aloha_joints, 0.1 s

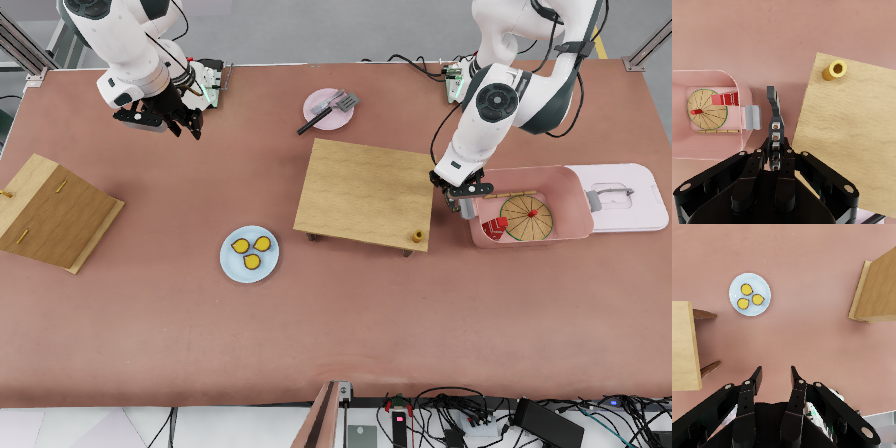R joints 55 -30 -26 -138 -13 109 47, 366 -353 338, 0 0 -100, -18 -98 0, 49. L joints -23 0 -2 -129 4 127 -31, 468 321 218, -1 5 -100, 5 -100 -6, 24. Camera 869 35 1046, -34 -2 -94, 0 100 -2
[-0.409, 0.004, -0.032, -2.250, 0.069, 2.211, -0.539, 0.27, 0.952, -0.529, -0.446, -2.404, -0.231, 1.908, 0.823, 0.55]

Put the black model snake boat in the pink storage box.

[-0.368, -0.073, 0.011, -2.343, 0.012, 2.259, -0.448, 0.00, 0.952, -0.529, -0.446, -2.404, -0.231, 1.908, 0.823, 0.54]
